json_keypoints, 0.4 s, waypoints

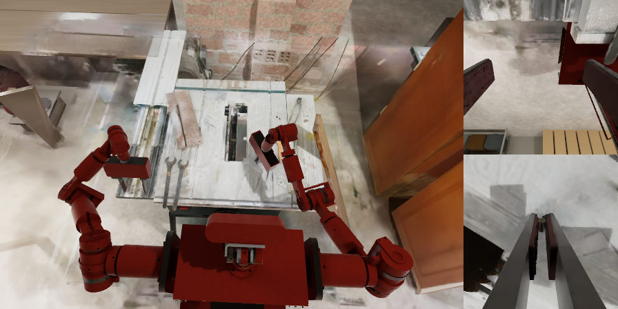R 503 -82 14, 15 10 -98, -85 -50 -18, 6. L 311 434 87, -31 0 -95, -1 -100 0, 80. Camera -89 27 1156, 48 1 -88, 4 -100 1
{"right": {"points": [485.5, -93.4, 132.2, 514.5, -75.4, 16.4, 492.3, -88.5, 11.8]}, "left": {"points": [347.7, 433.4, 200.9, 310.6, 383.9, 86.6, 311.1, 483.8, 86.8]}}

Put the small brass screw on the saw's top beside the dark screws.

{"right": {"points": [492.6, -95.4, 155.0, 521.1, -80.3, 39.0, 504.5, -90.8, 35.2]}, "left": {"points": [347.8, 433.2, 200.8, 310.5, 384.2, 86.4, 311.2, 483.5, 86.8]}}
